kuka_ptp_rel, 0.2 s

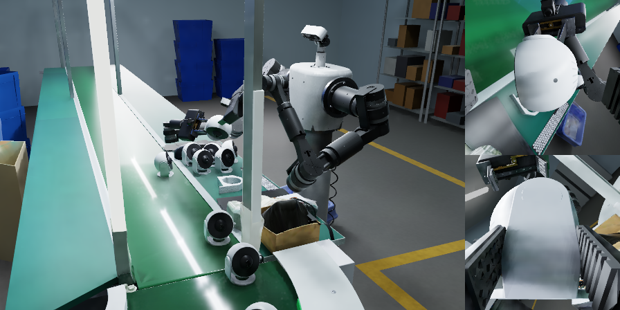R joints -49 108 117 -53 69 123 -33, 535 -33 351, -39 90 16, 48 36 -80, 44. L joints 17 75 -49 -106 -77 80 -51, 492 105 436, 24 -79 -56, -55 -59 59, 80. Camera 1034 1676 866, -32 -88 -34, -94 34 0

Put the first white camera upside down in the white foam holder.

R: PTP_REL {A1 2.30, A2 -0.64, A3 -7.89, A4 1.04, A5 -2.71, A6 0.91, A7 5.95}
R: GRIP(0.0)
